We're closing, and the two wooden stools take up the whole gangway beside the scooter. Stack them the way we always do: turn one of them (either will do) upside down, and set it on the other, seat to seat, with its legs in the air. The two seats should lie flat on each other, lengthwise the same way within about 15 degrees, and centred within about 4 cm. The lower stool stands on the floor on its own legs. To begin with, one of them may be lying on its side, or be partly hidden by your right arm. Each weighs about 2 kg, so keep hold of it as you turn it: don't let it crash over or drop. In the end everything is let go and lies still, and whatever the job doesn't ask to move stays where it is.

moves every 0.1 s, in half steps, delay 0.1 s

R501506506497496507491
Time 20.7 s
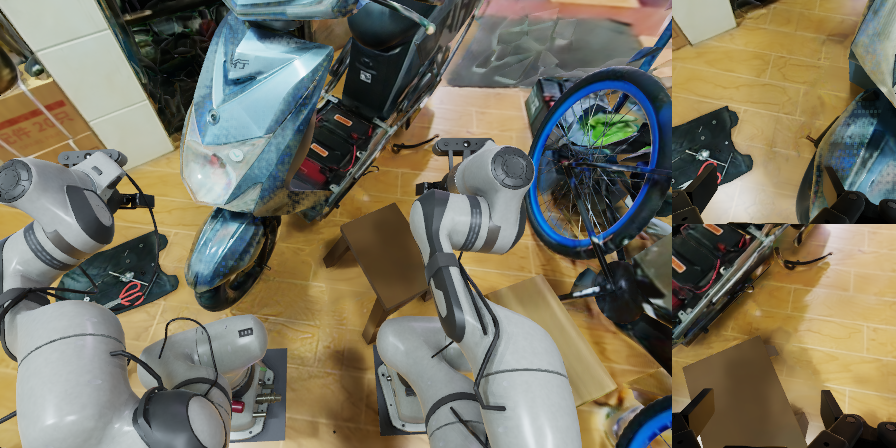C559 R562689385497587549600502503088e554642235 L376690374500589547600497506088e440630242

R502512514492494514491
R505524530488488522494
R505530540486486525500
R508542545485484529500
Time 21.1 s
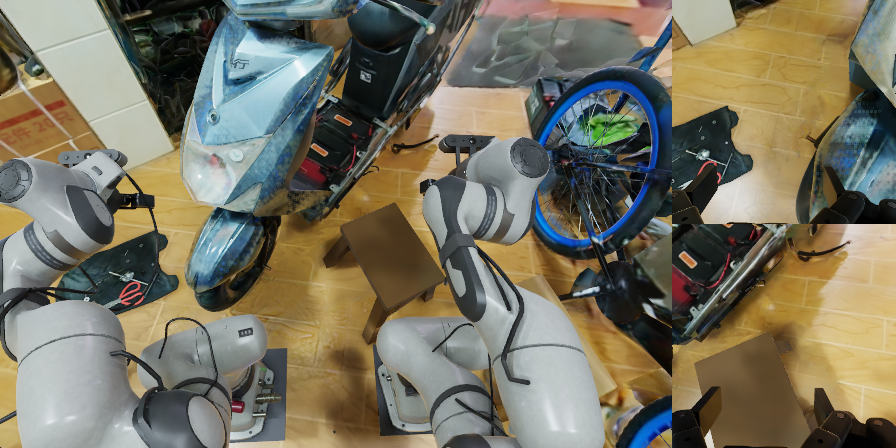C559 R562693388485589543599513507079e559636241 L376690374500589547600497506088e440630242

R510546547485484531500
R507530531491490520500
R507530529493490517500
R503540528490488522500
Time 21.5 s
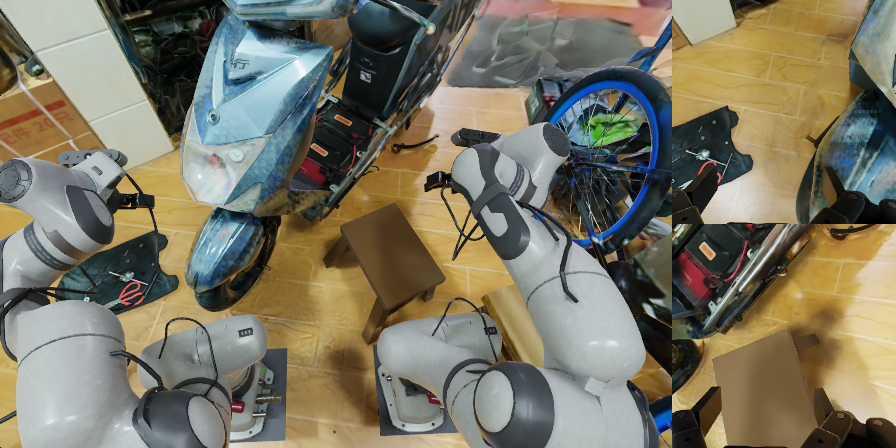C559 R564701396466588533594531514079e569625259 L376690374500589547600497506088e440630242

R511542527489490520500
R512544532489490518500
R502542522490486524500
R513544518492488522500
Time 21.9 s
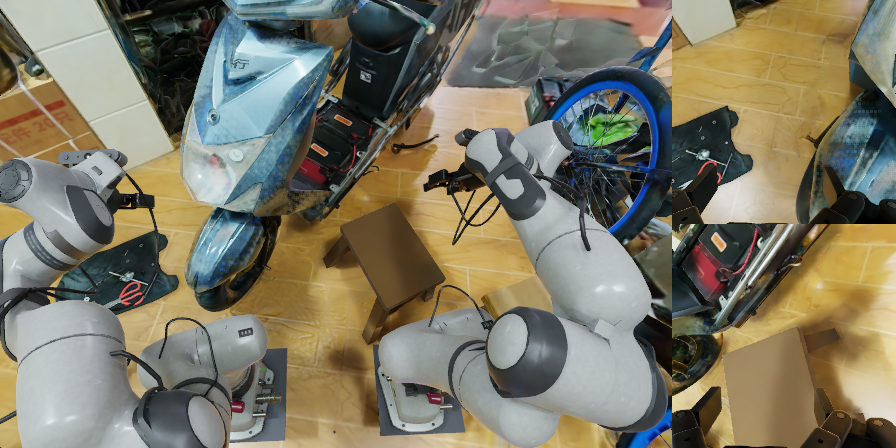C559 R565710401450584523587546518079e573621274 L376690374500589547600497506088e440630242

R514546524489490520500
R501548518488488524500
R513546514491490520500
R511540514492492514500
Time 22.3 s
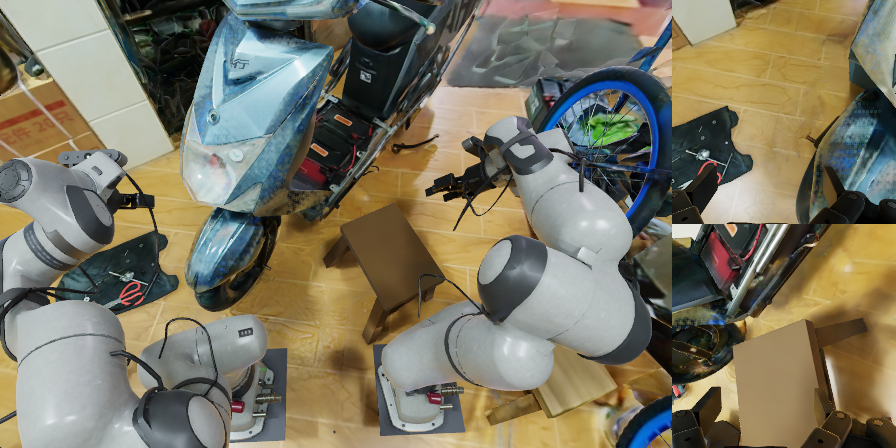C559 R567721404436576511577561520079e571618296 L376690374500589547600497506088e440630242

R499534506491490518500
R513552504490488522500
R510558510489488520500
R503562506488486524500
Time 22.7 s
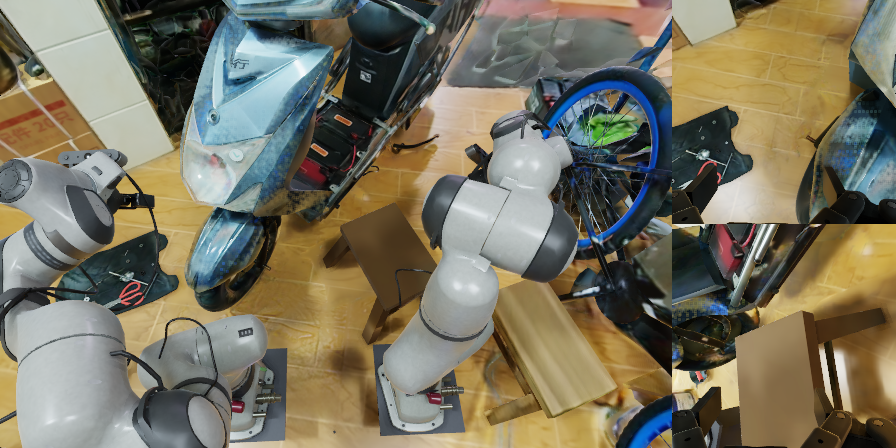C559 R568731404426568501566572520079e557621325 L376690374500589547600497506088e440630242

R511558496489488530500
R512534498492492522500
R506542497491490520500
R497548492488486524500
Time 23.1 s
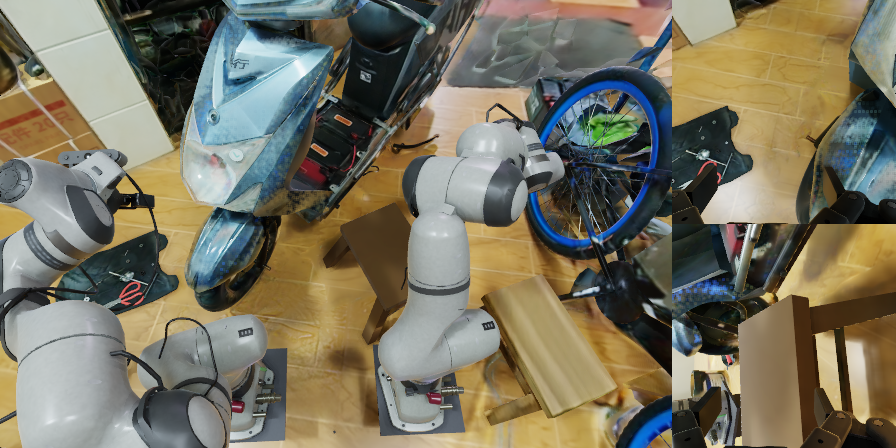C559 R570742403416554490551584518079e555637351 L376690374500589547600497506088e440630242

R507542491489490520500
R510548490489490520500
R494530489490486522500
R498530488491490518500
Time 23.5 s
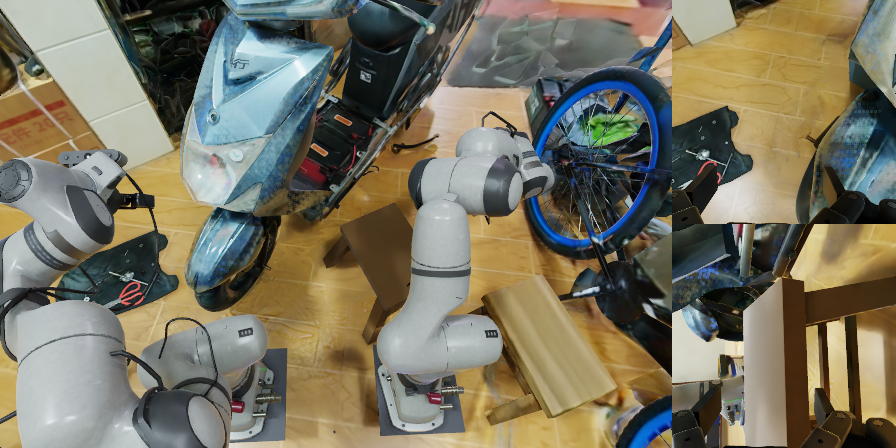C559 R569750401410539479536592515079e561650362 L376690374500589547600497506088e440630242

R506540485491492520500
R498518488491490520500
R496522489489488520500
R496528489491490518500
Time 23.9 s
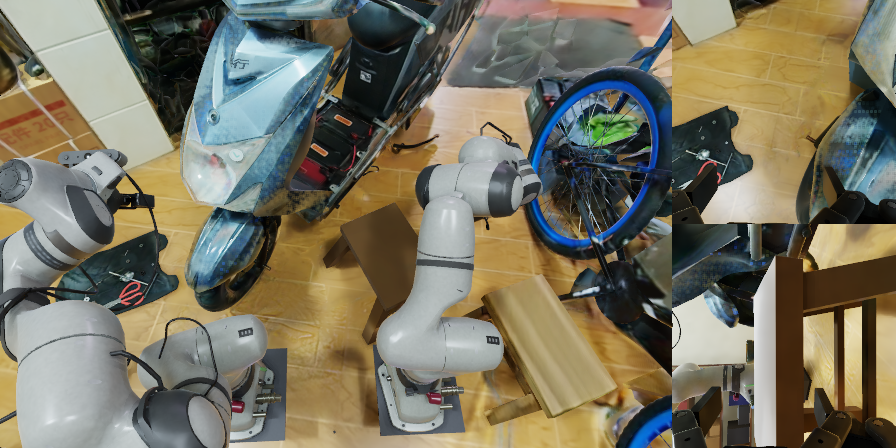C559 R569757397408524470522597510079e567661367 L376690374500589547600497506088e440630242

R496514489493492517500
R497506492494492513500
R497508492494492511500
R497508492493494509500
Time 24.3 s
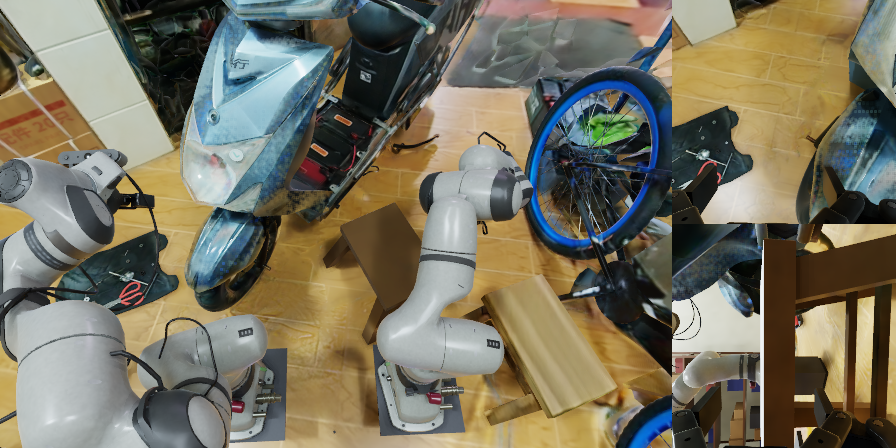C559 R567760395408511464510599505079e571671370 L376690374500589547600497506088e440630242

R495506495494494511500
R493500495492494514500
R493502495494494513500
R497504496497496507500
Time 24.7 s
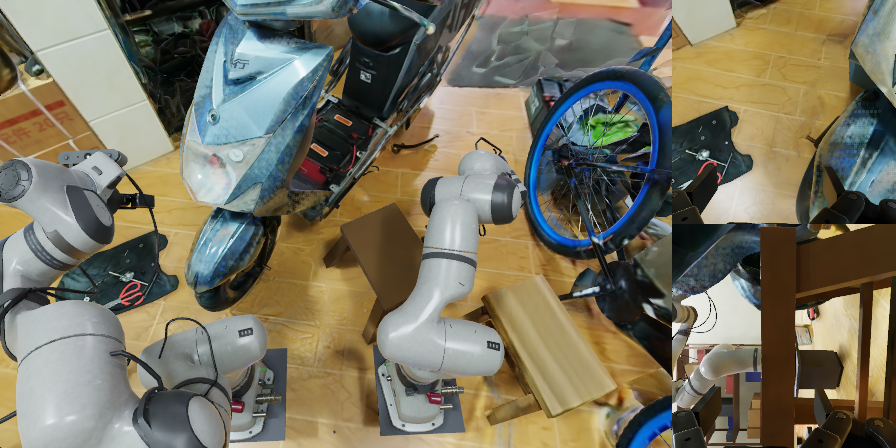C559 R565761393409502460501600500079e574677372 L376690374500589547600497506088e440630242

hold
R502496502
hold
hold
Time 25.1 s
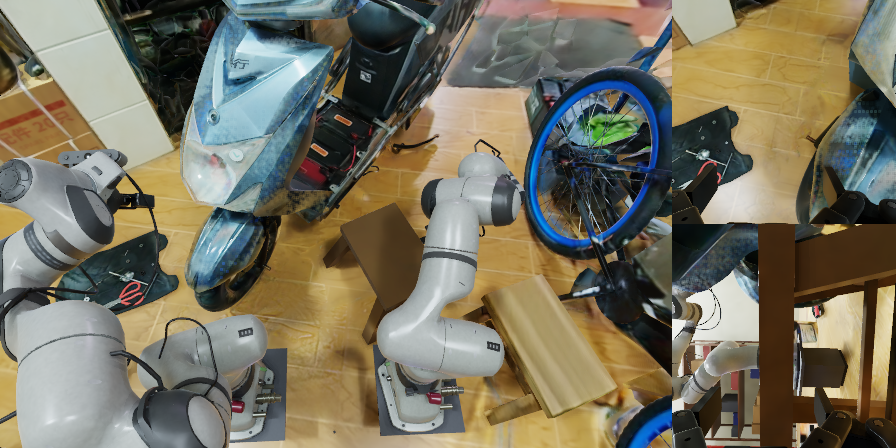C559 R565762393409500458500600500079e574678372 L376690374500589547600497506088e440630242

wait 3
R476502488
R456502479
R447504477
R471502487
R484500491
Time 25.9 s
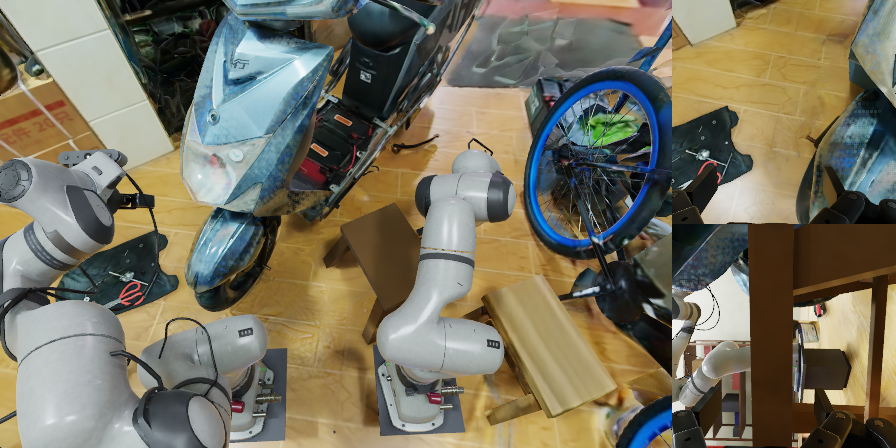C559 R558762390409499458500600499079e570675372 L376690374500589547600497506088e440630242

R484500489
R473500486
R476500490
R483500493
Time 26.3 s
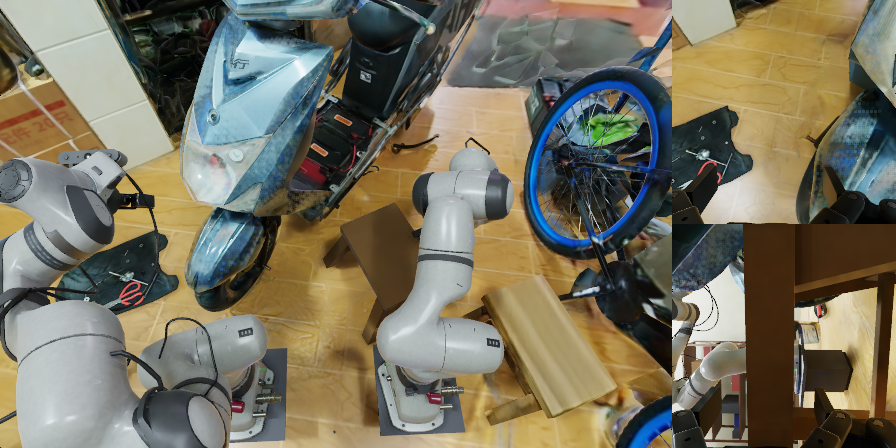C559 R554762388409499458499600499079e568672372 L376690374500589547600497506088e440630242

R489500494
R487500494
R485500494
R487500494
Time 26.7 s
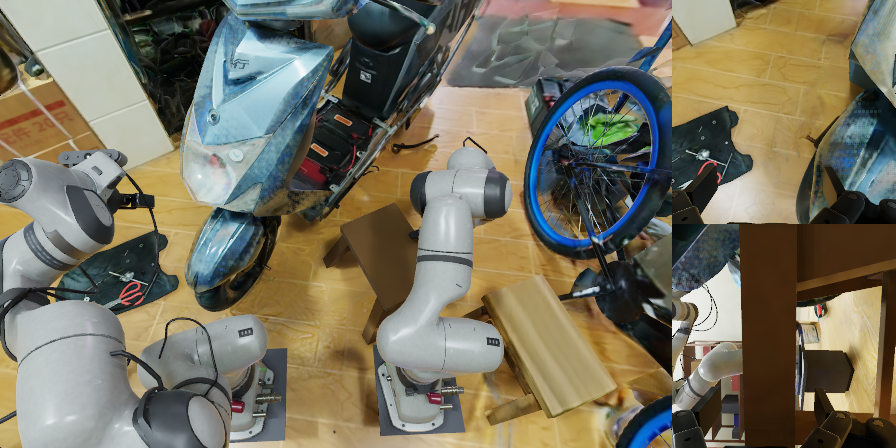C559 R552762387409499458499600499079e566671372 L376690374500589547600497506088e440630242

R491500497500500500460
R496500499500500500460
R498502500502500500460
R498502500502500500460
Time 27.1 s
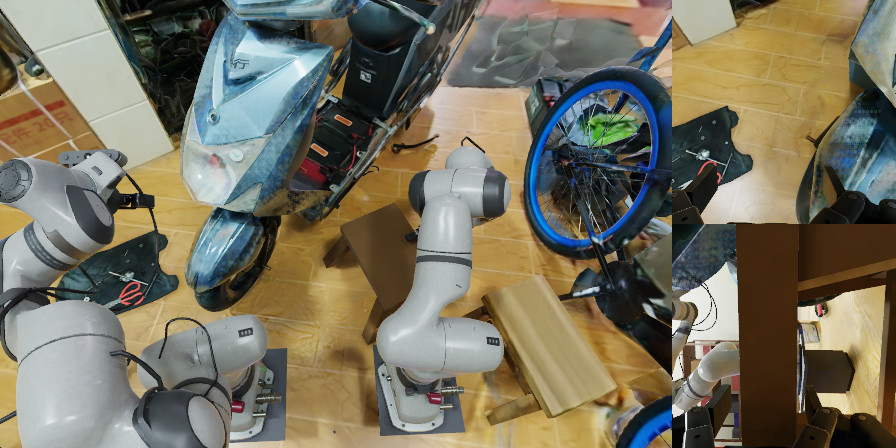C559 R550762386409499458499600499060e565670372 L376690374500589547600497506088e440630242

R498500500500500500460
R498498500500500500460
R500494500500500502465
R500494500500500500465
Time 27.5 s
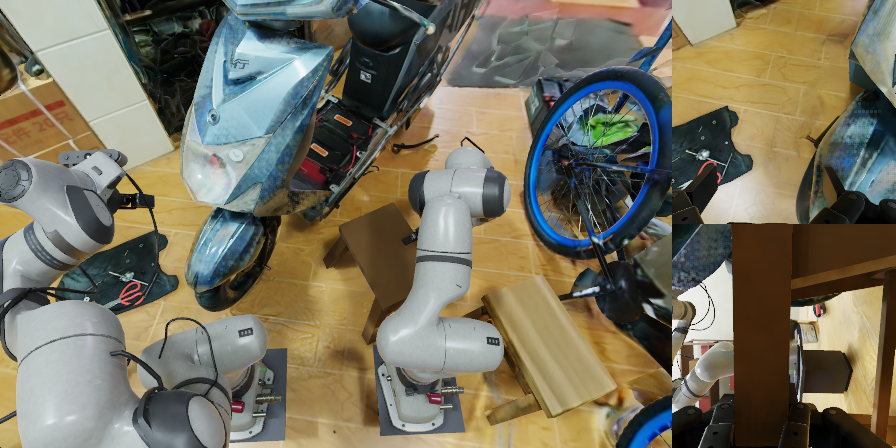C559 R550763386409500458500600500034e565670372 L376690374500589547600497506088e440630242

R500494500498500500465
R500494500
R500488500
R500484500
R502478500
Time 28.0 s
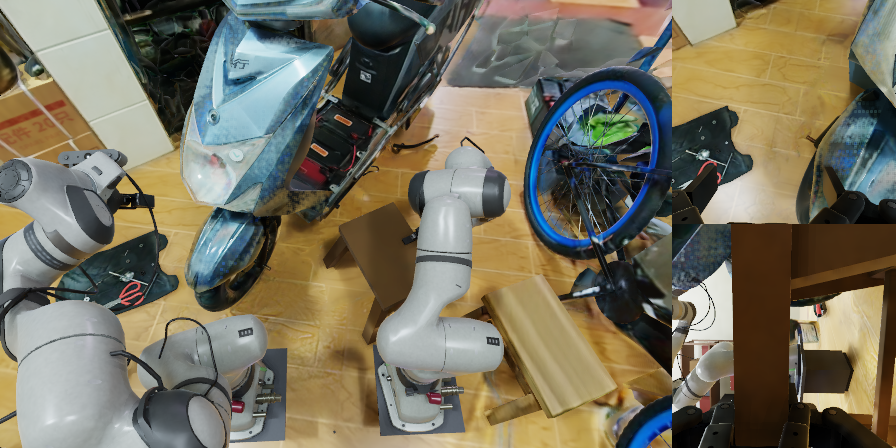C559 R550762386409500458500600500034e565670372 L376690374500589547600497506088e440630242

R502474500
R502466500
R502458502500502502490
R515440507503504495490
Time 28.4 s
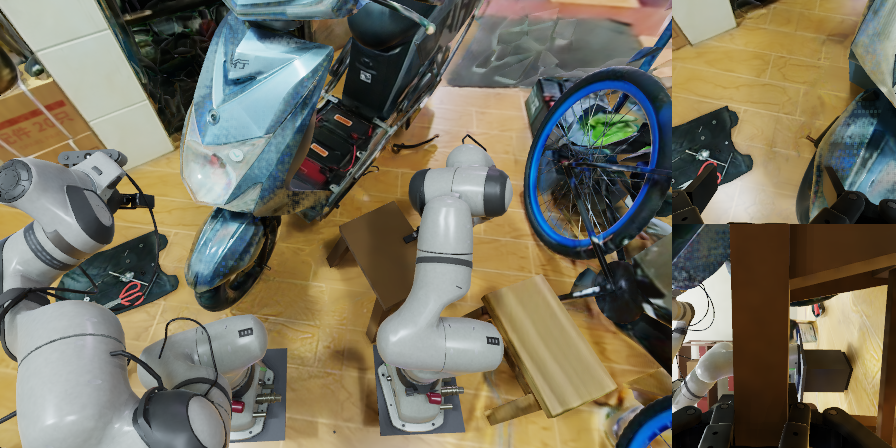C559 R551760386409502458502600500035e565666370 L376690374500589547600497506088e440630242

R527422514506504489490
R538412520509506484490
R538418522511506480490
R534436521512508478490
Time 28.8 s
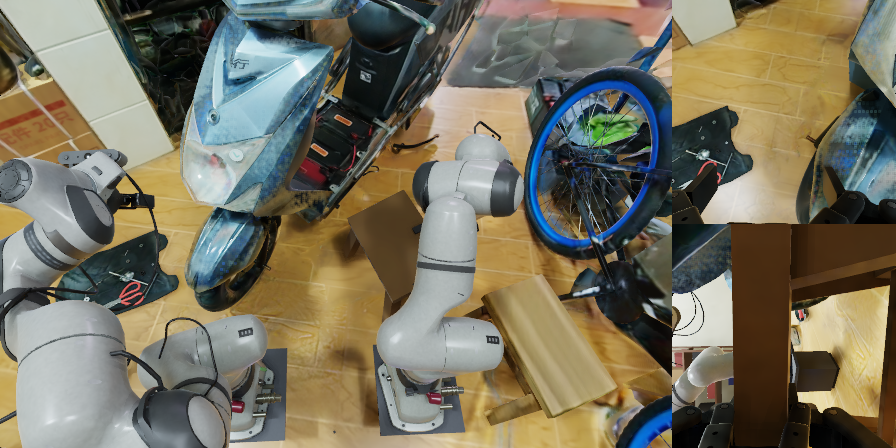C559 R558749390409516462515599506035e564654364 L376690374500589547600497506088e440630242

R530444519512506476490
R521448519510506478490
R519450519510506476490
R516460520510508476490
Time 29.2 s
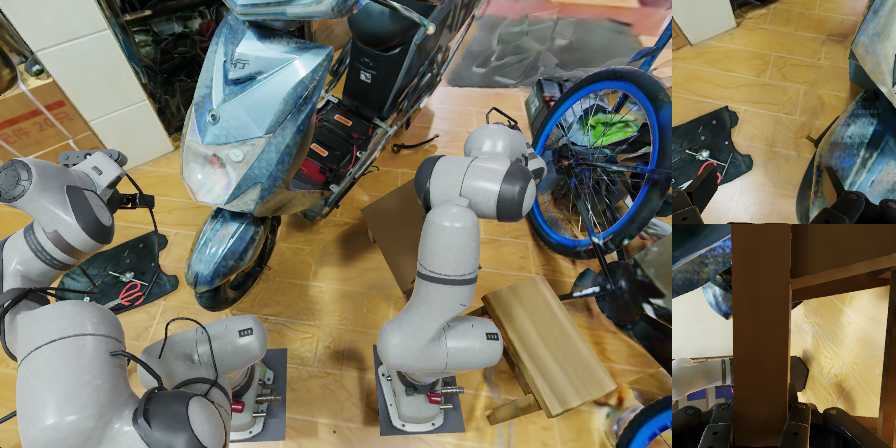C559 R565741395413538468536592514035e561641355 L376690374500589547600497506088e440630242

R514466520512508474490
R507470519512508476490
R503476518510506474490
R501482518508506476490
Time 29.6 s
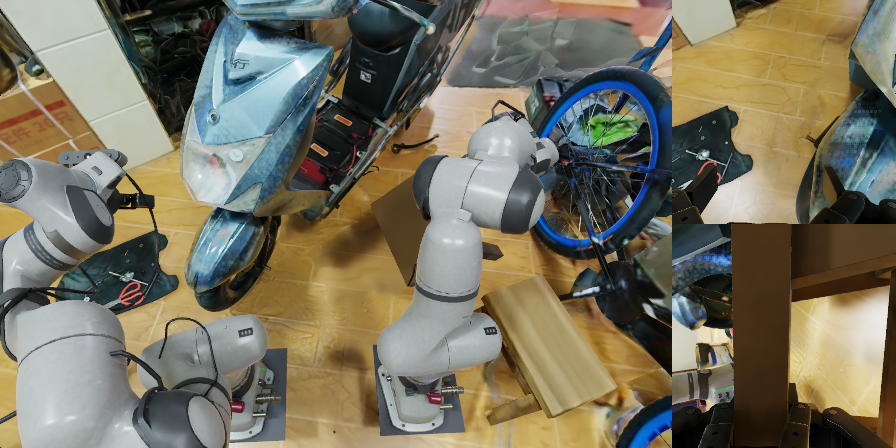C559 R569737399422558477555582518035e558631344 L376690374500589547600497506088e440630242

R499488518508506478490
R499490516509506482490
R498490514507504485490
R496490513506504487490
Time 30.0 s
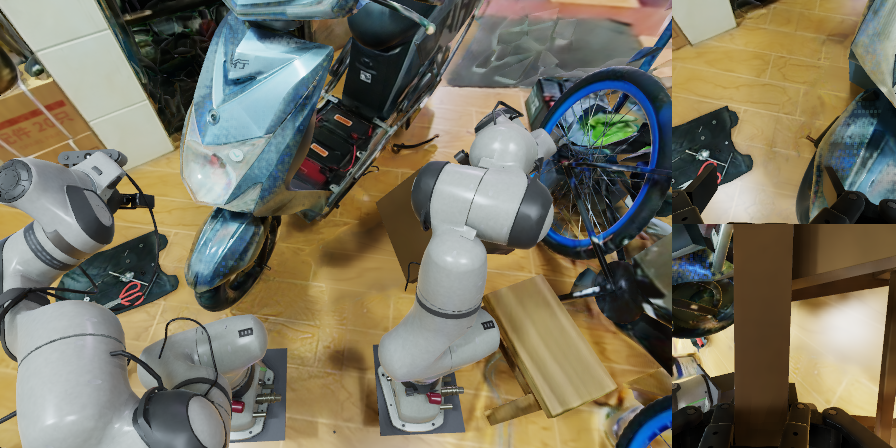C559 R569738401431570483568571520034e556625335 L376690374500589547600497506088e440630242

R497492517506504487490
R497496519507504485490
R497496519509504482490
R493500519509504480490
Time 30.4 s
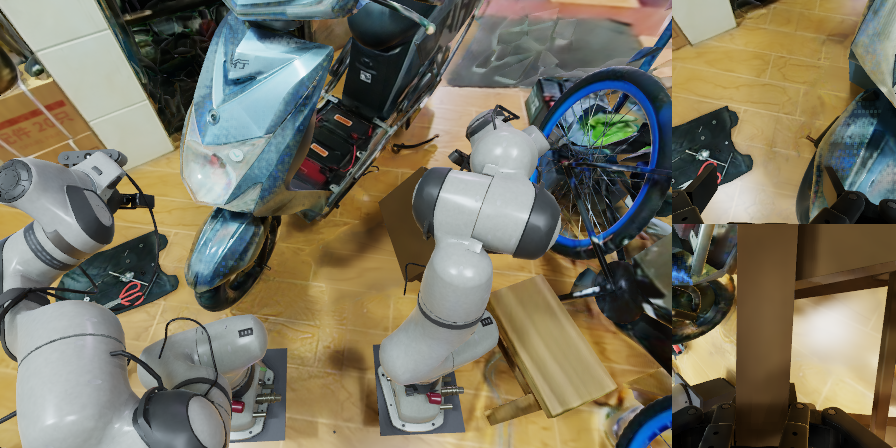C559 R569740402439578486576562519034e555622329 L376690374500589547600497506088e440630242

R492506522508506478490
R488516524510506474490
R487524529511506470490
R481530530511508468490
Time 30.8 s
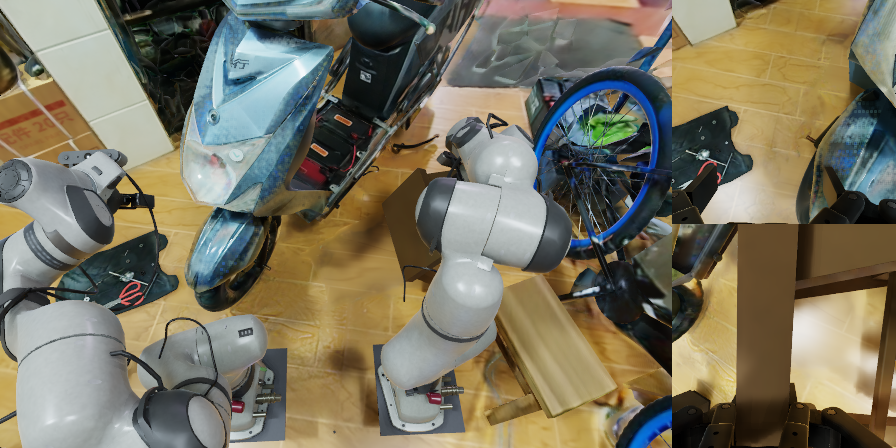C559 R566746404453588491586548519034e555619322 L376690374500589547600497506088e440630242

R480532528511508468490
R476540528511506468490
R479542532513506467490
R477546532511506468490
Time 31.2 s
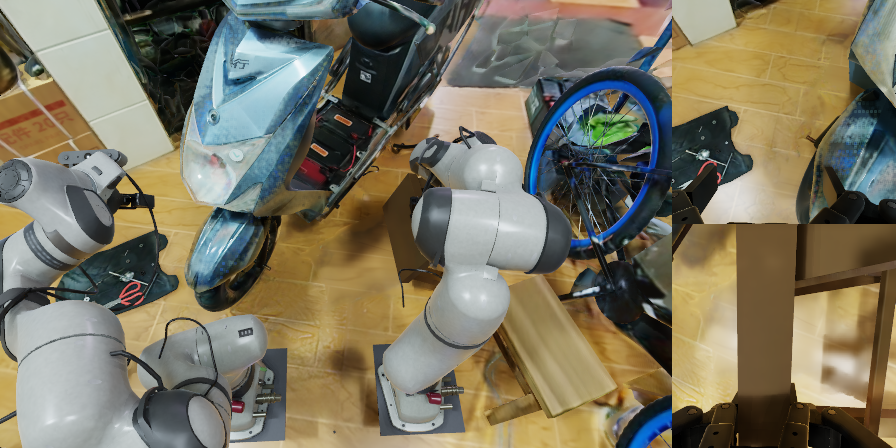C559 R561756407474596497595526515034e553618320 L376690374500589547600497506088e440630242

R475550533511506468490
R485528529509504480490
R485526531509502482490
R485530531508504478490
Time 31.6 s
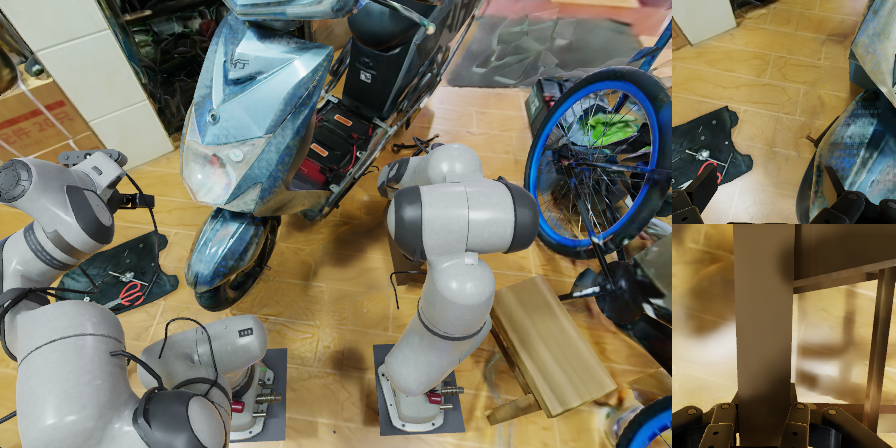C559 R556767408491600500599509512034e544621326 L376690374500589547600497506088e440630242

R483534531510502476490
R474542529508502478490
R480536528507502483490
R487534531509502482490
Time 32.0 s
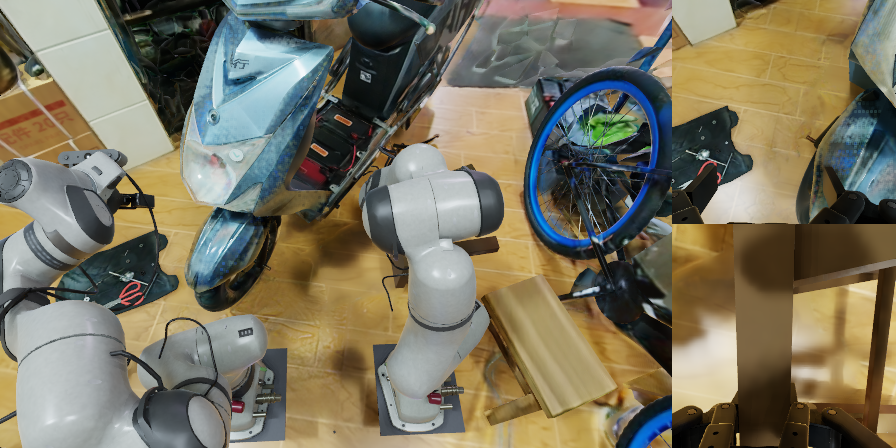C559 R552777409506600501599494508034e535625332 L376690374500589547600497506088e440630242

R487532531509500484490
R488522526509498490490
R494512525507498495490
R498510525508498497490
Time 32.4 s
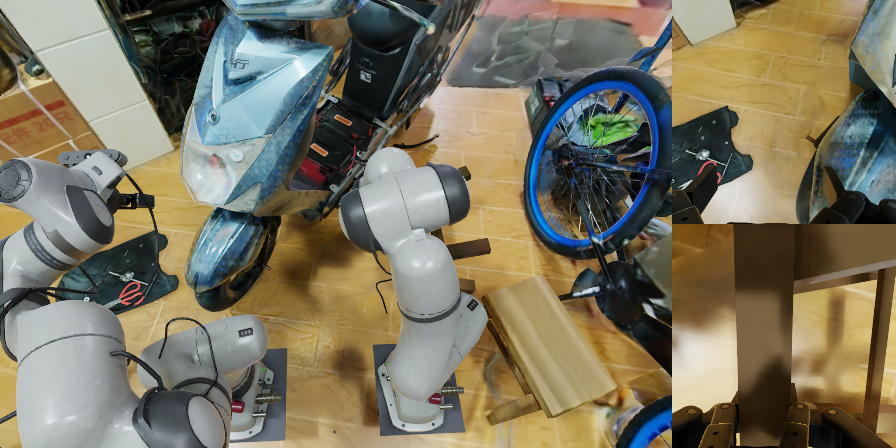C559 R549785410515599502599485507034e526631337 L376690374500589547600497506088e440630242

R498508523506498497490
R500502522506498499490
R502500524506498499490
R502500524506496501490
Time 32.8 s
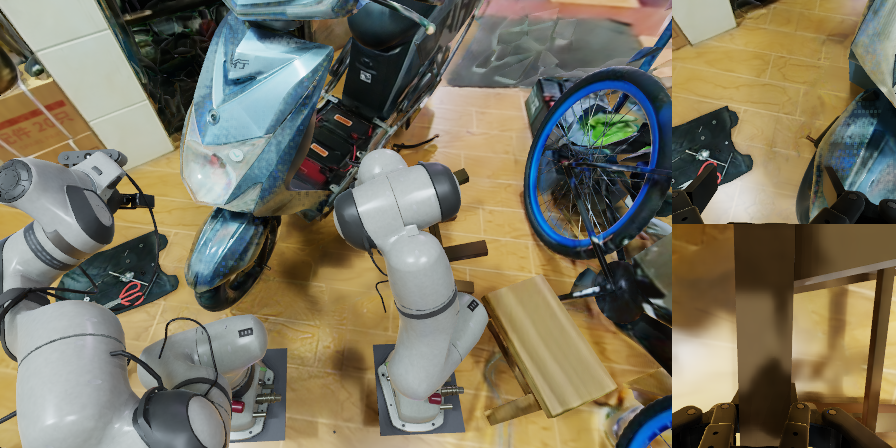C559 R549789410516599502598484506034e524634340 L376690374500589547600497506088e440630242

R502502522506496499490
R501504520506496499490
R499504520508498499490
R499500520506498501490
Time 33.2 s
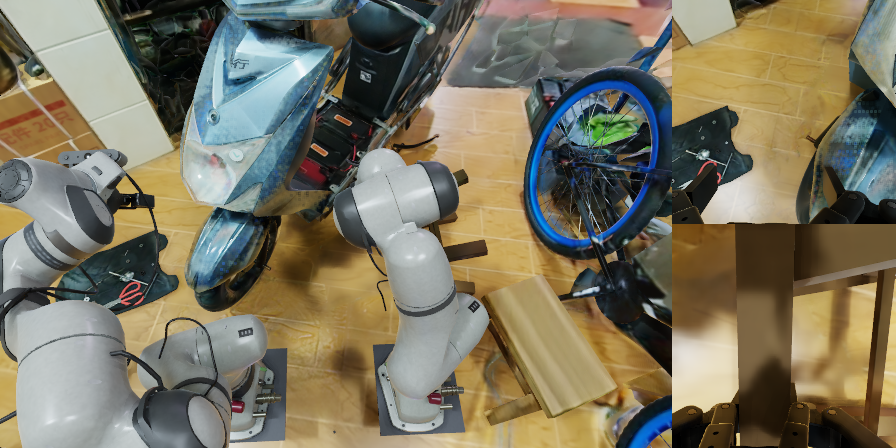C559 R549791410516599502598483506034e524635341 L376690374500589547600497506088e440630242

R501496518506498501490
R503492516
R500492514504496499490
R500492514504496499490
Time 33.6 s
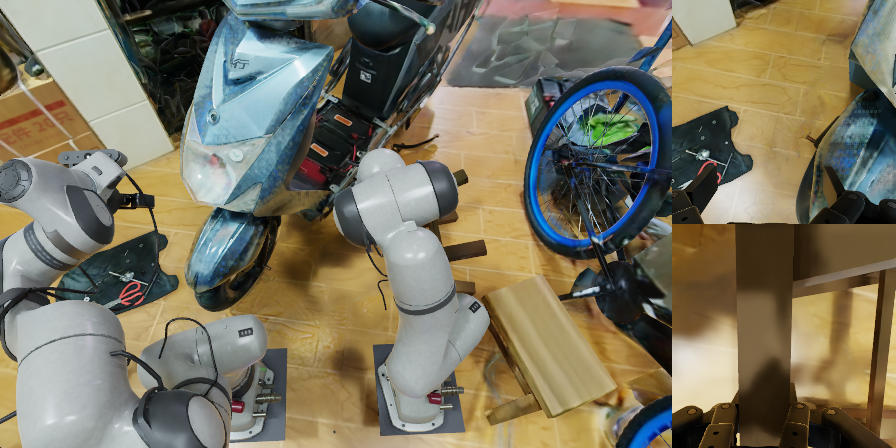C559 R549791411516599503598484506034e524636342 L376690374500589547600497506088e440630242

R500492514504496499490
R500492514
R499494508
R499496504
R501498504
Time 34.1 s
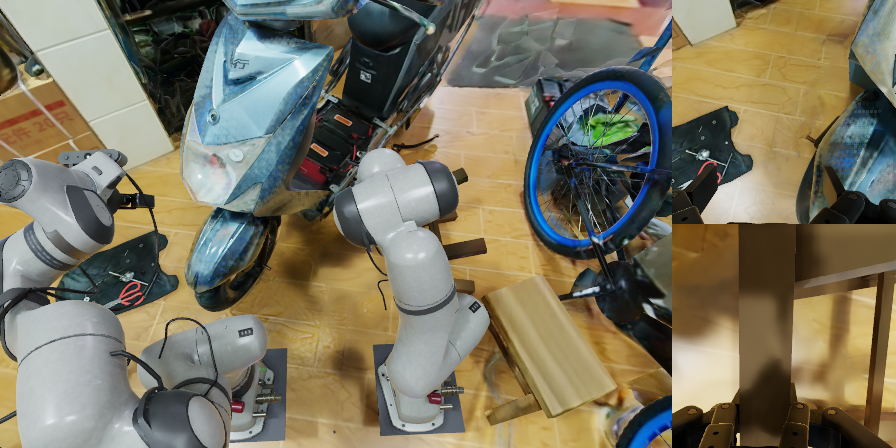C559 R549791412516599504598483507034e524635342 L376690374500589547600497506088e440630242

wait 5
R500504500
R500510500
R500508500500500500525
R500506500500500500525
R500502498500500500525
R504508487496502501517
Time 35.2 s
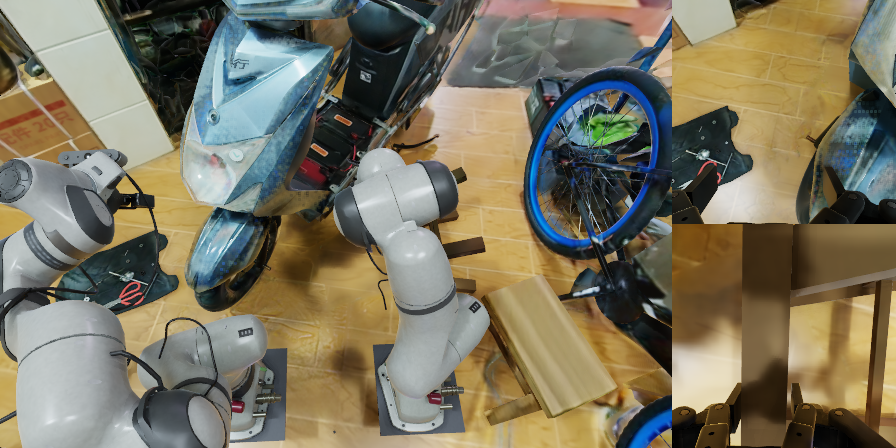C559 R549790415516598507598483507046e524635342 L376690374500589547600497506088e440630242

R499488482494502499507
R493460485
R497430494497500507500
R507426493496500513500
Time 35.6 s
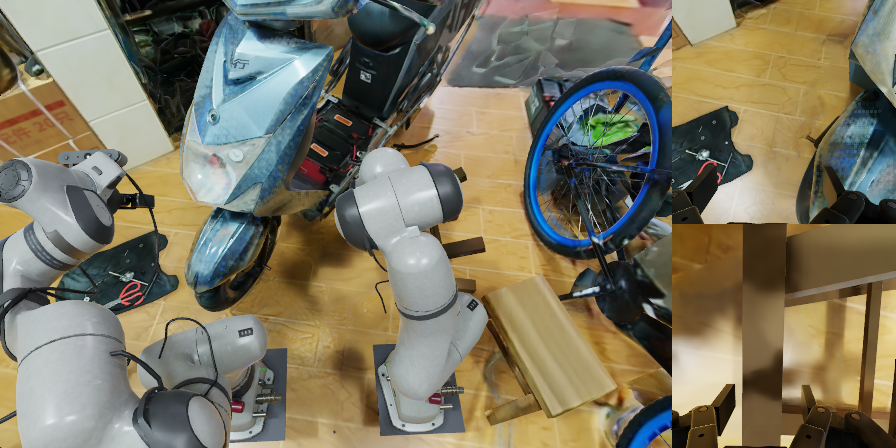C559 R548783414516599506598484507058e526632338 L376690374500589547600497506088e440630242

R528442499492498526500
R529460503490498534500
R540476511489498540490
R547486514491496540490
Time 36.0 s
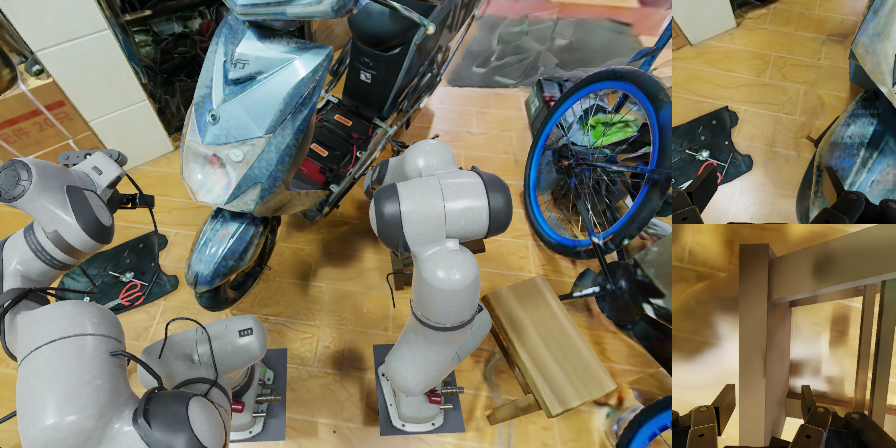C559 R554770416496600502600504508057e540624332 L376690374500589547600497506088e440630242

R551498516490498538492
R559508514492498534500
R540512509494498525500
R538516510494498523500
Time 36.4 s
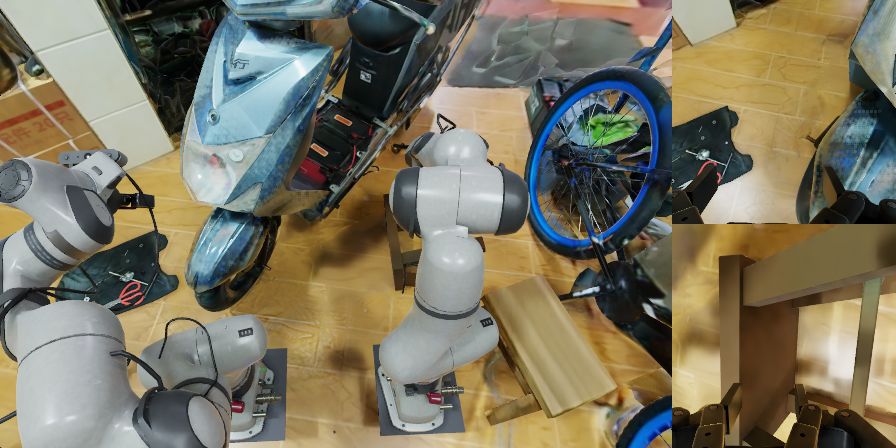C559 R567768419472596497595529508048e549627339 L376690374500589547600497506088e440630242

R544516507494498525500
R558520508493498530500
R560524506493498530500
R551526503493498530500
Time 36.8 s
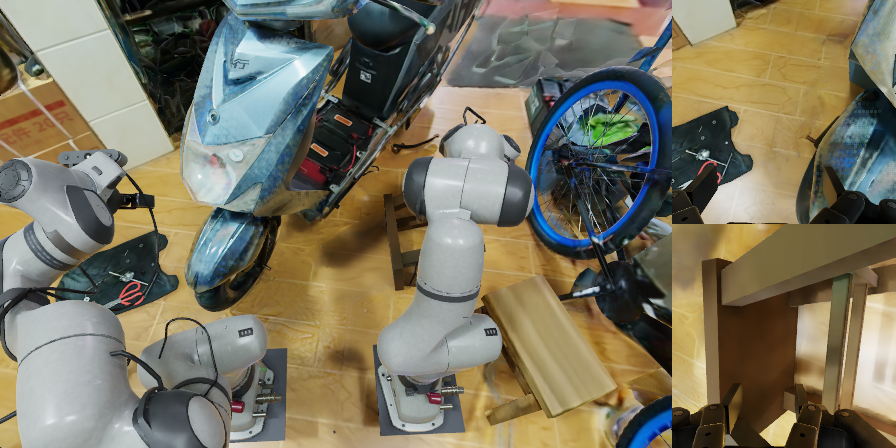C559 R579770420455589493589545508048e556635349 L376690374500589547600497506088e440630242

R550528506495498527500
R551528501495498529500
R541524501495498527500
R531524501494498525500
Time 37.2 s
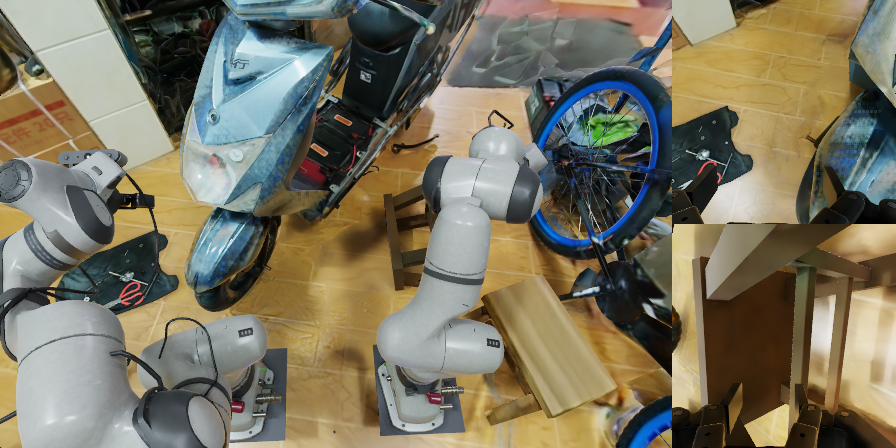C559 R591774420440579489579561507048e568646358 L376690374500589547600497506088e440630242

R518520501497500519500
R510518500497500519500
R506518497495500519500
R508520497495498521500
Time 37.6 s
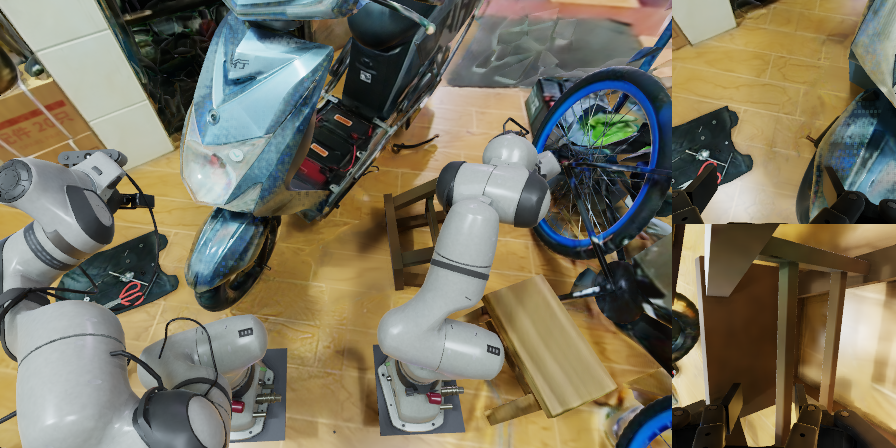C559 R596777419430570487570571505048e577656362 L376690374500589547600497506088e440630242

R506520499497500519500
R502514500498500514500
R496510501498500511500
R490512500498500513500
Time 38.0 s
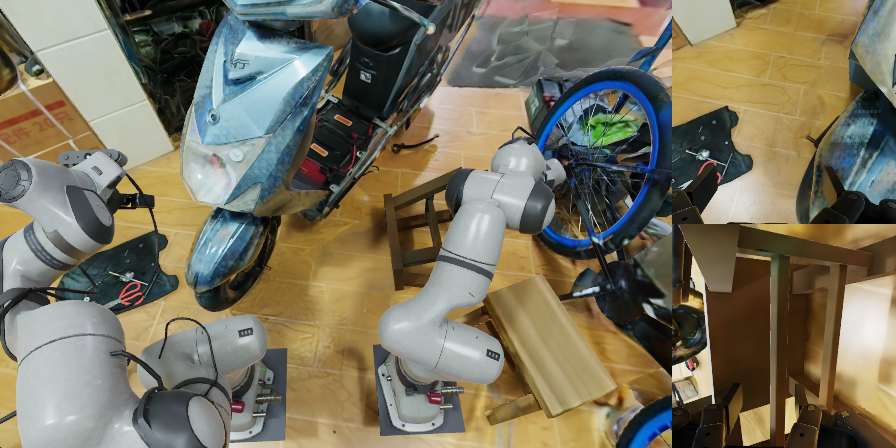C559 R599779418424563485563577504048e584665363 L376690374500589547600497506088e440630242

R485516496497500517500
R487520496497500521500
R490514500498500513500
R492506503
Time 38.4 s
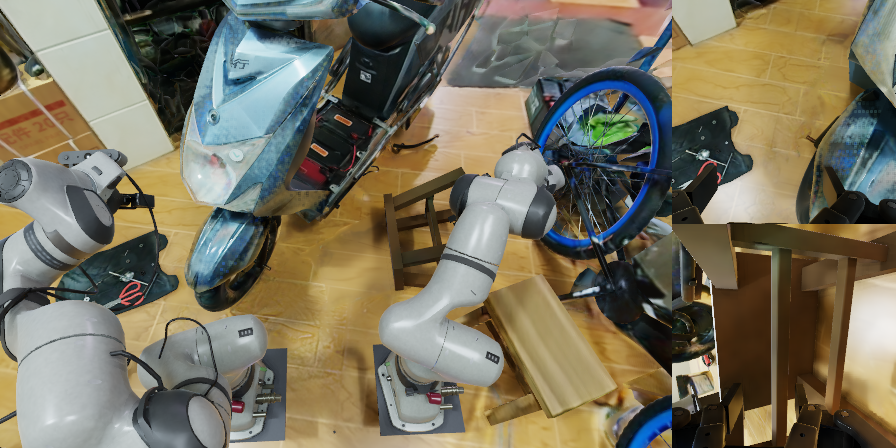C559 R598781417418555484556583503048e588670364 L376690374500589547600497506088e440630242

R489500504
R489504498
R491510495
R491508497
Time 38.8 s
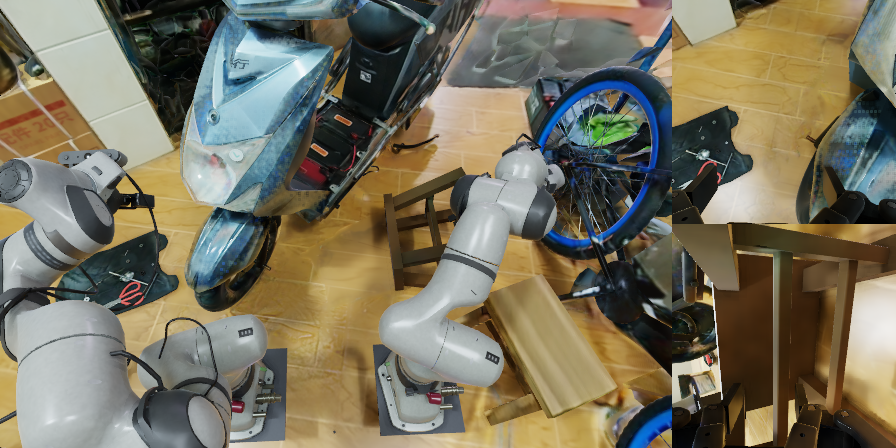C559 R598781418418555483556583503048e588671364 L376690374500589547600497506088e440630242

R494504503
hold
hold
hold
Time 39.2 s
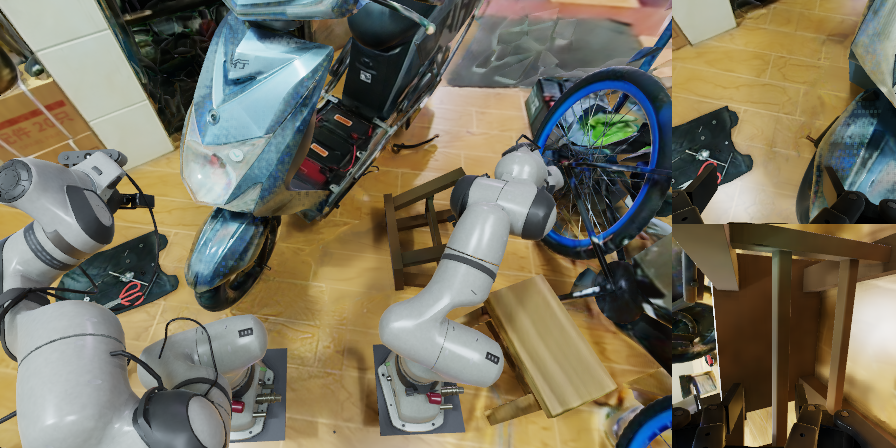C559 R597781418418555484555583503048e588671364 L376690374500589547600497506088e440630242

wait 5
R481518497
R465536496498500502500
R450548492
R454540492
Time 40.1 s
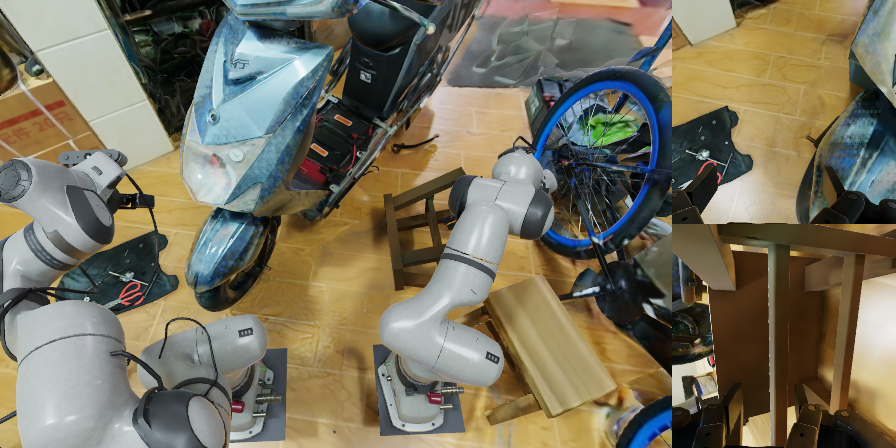C559 R592786417417553483554584502048e587672365 L376690374500589547600497506088e440630242

R464524492
R473514495
R479514495
R481514495
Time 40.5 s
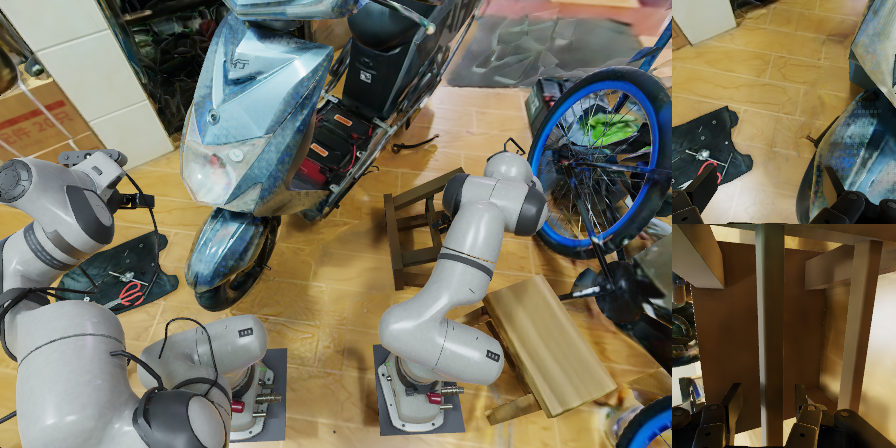C559 R585791416417553483554584502048e584672366 L376690374500589547600497506088e440630242

R483510495
R485508496
R487506496
R489508496
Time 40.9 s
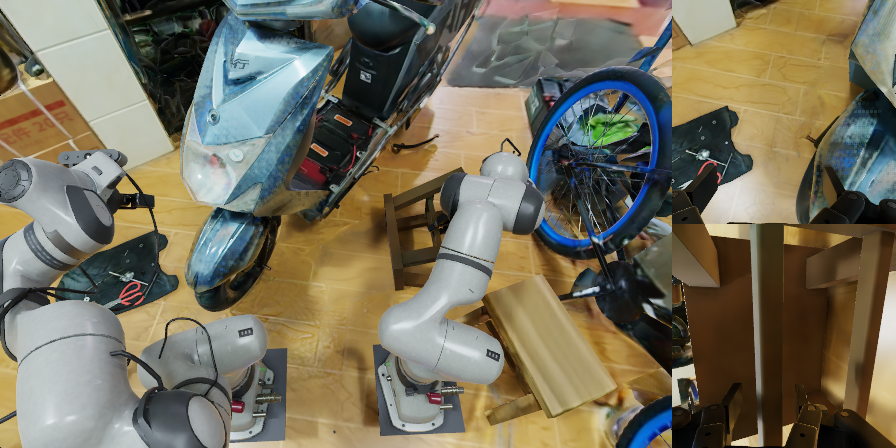C559 R582794415417553483554584502048e583672367 L376690374500589547600497506088e440630242

R489506496
R491506497
R494502499500500500460
R496502499500500500460
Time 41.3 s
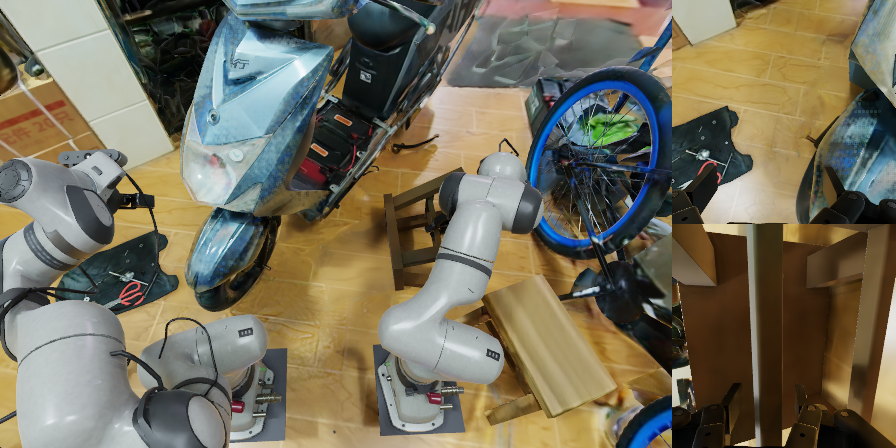C559 R580795415417553483554584502046e582672367 L376690374500589547600497506088e440630242

R498500498500500500460
R498500498500500500466
R498498498500498500476
R496496499500498502477
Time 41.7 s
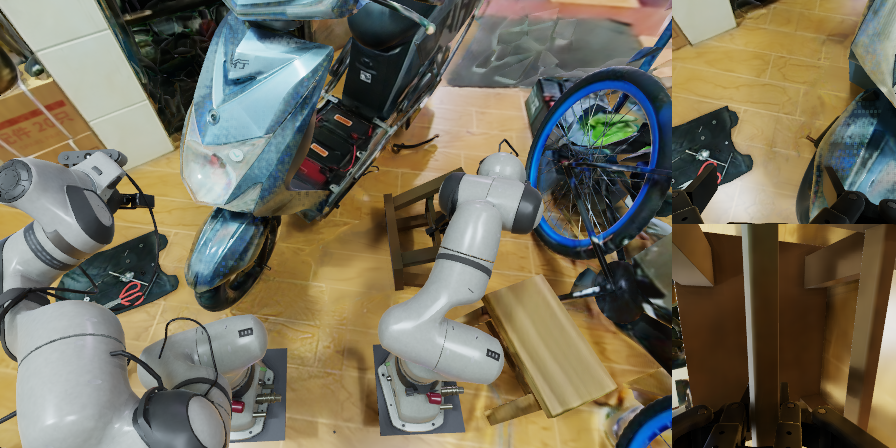C559 R580795415417553483554584502022e582672367 L376690374500589547600497506088e440630242

R496496499500498500477
R496496499500500500477
R498498498
hold
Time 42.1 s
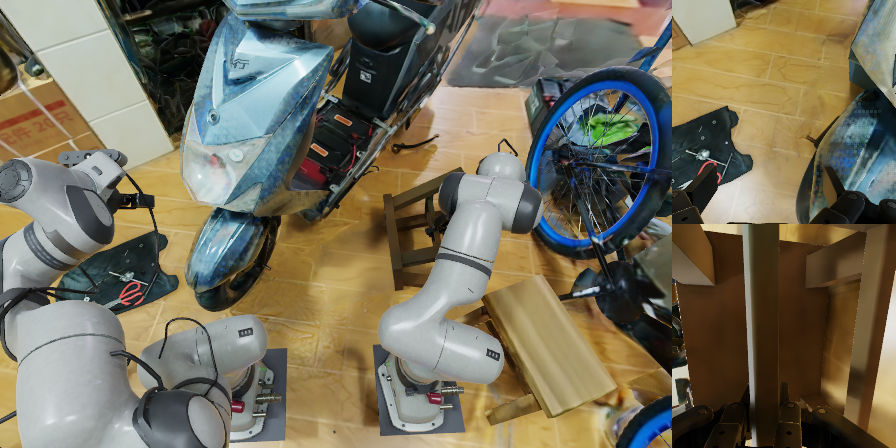C559 R580795415417553483554584502022e582672367 L376690374500589547600497506088e440630242

hold
hold
R492488499
R484476499
R474456500
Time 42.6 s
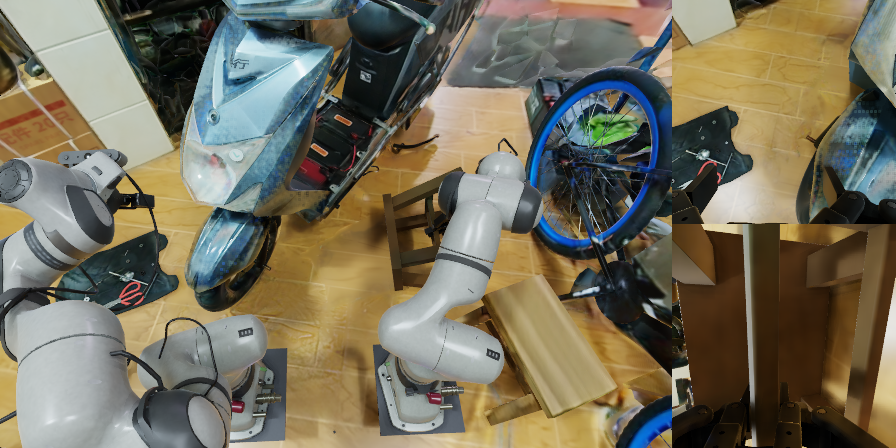C559 R579794414417553483554584502022e581670367 L376690374500589547600497506088e440630242

R472444501
R480446501500500488490
R488454502502500475479
R497466505502500475480
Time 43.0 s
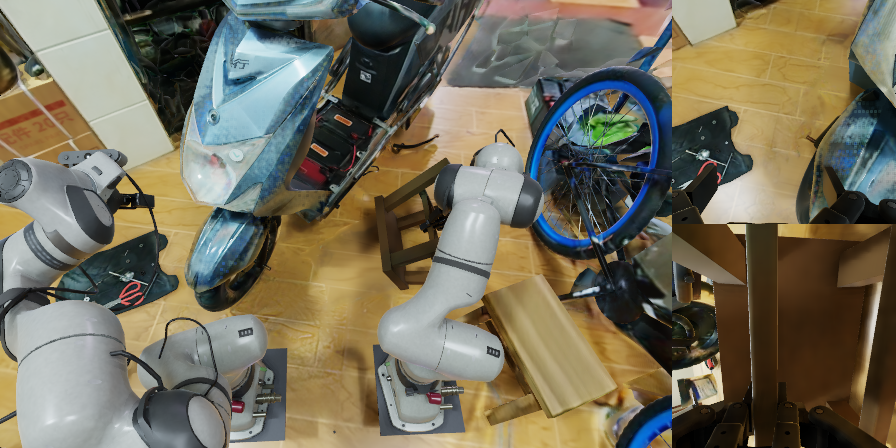C559 R573786414420557483558581502019e576661365 L376690374500589547600497506088e440630242

R499472508501502484481
R500500500500500500482
R500500500500500500482
R492500499499498504482
